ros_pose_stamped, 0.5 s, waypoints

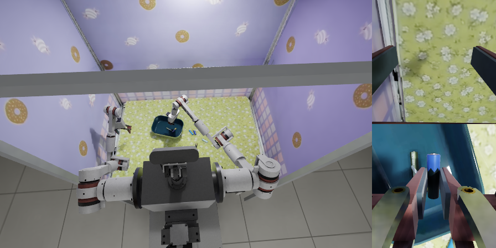R 548 46 92, 19 15 -97, 79 -62 6, 13. L 477 399 108, 2 -2 -100, -1 -100 2, 78. Camera -162 -27 1298, 50 -3 -87, -7 -100 -1
right_pose: {position: {x: 0.5478, y: 0.0458, z: 0.0924}, orientation: {x: -0.891, y: -0.438, z: -0.119, w: 0.025}}
right_gripper: {position: 0.0131}
left_pose: {position: {x: 0.4773, y: 0.3986, z: 0.1083}, orientation: {x: 1.000, y: -0.006, z: 0.010, w: 0.008}}
left_gripper: {position: 0.0782}

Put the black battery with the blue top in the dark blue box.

right_pose: {position: {x: 0.5526, y: 0.0605, z: 0.0423}, orientation: {x: -0.893, y: -0.434, z: -0.118, w: 0.024}}
right_gripper: {position: 0.0065}
left_pose: {position: {x: 0.4771, y: 0.3984, z: 0.1083}, orientation: {x: 1.000, y: -0.006, z: 0.009, w: 0.008}}
